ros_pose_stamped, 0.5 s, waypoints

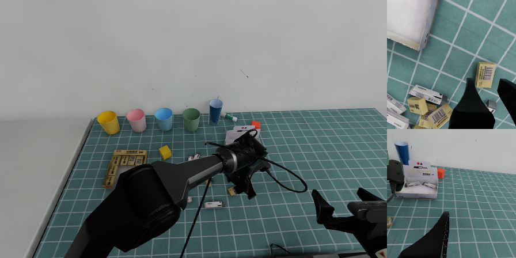R 177 -318 177, 93 -10 -35, -5 -99 15, 100. L 269 -101 43, 3 -4 -100, -91 -41 -1, 37. Camera 25 49 603, 66 -3 -75, -3 -100 1
right_pose: {position: {x: 0.1769, y: -0.3183, z: 0.1772}, orientation: {x: 0.821, y: 0.022, z: 0.565, w: 0.075}}
right_gripper: {position: 0.0998}
left_pose: {position: {x: 0.2687, y: -0.1008, z: 0.0430}, orientation: {x: 0.839, y: -0.543, z: 0.024, w: 0.009}}
left_gripper: {position: 0.0372}

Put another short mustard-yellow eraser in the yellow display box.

right_pose: {position: {x: 0.1770, y: -0.3184, z: 0.1775}, orientation: {x: 0.821, y: 0.022, z: 0.565, w: 0.075}}
left_pose: {position: {x: 0.2629, y: -0.1021, z: 0.0157}, orientation: {x: 0.831, y: -0.556, z: 0.005, w: 0.001}}
left_gripper: {position: 0.0375}
